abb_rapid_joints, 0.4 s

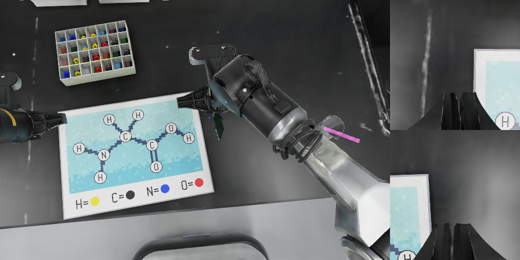R joints 33 132 -112 -5 64 31, 434 -33 67, 25 2 -97, 10 -99 0, 0. L joints 5 110 -72 0 44 -1, 406 335 64, 28 3 -96, 10 -100 0, 0. Camera 218 48 632, 27 -6 -96, -9 -100 4
T_ROB_R: MoveAbsJ [33.4,131.8,-111.9,-5.2,64.4,31.1], vmax, fine, tool0;
T_ROB_R: g_MoveTo 0.0;
T_ROB_L: MoveAbsJ [5.0,109.6,-72.2,0.4,44.1,-1.0], vmax, fine, tool0;
T_ROB_L: g_MoveTo 0.0;

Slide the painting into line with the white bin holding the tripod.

T_ROB_R: MoveAbsJ [34.3,132.6,-104.5,-5.9,55.0,33.1], vmax, fine, tool0;
T_ROB_L: MoveAbsJ [5.4,111.3,-66.7,1.0,37.5,-0.6], vmax, fine, tool0;
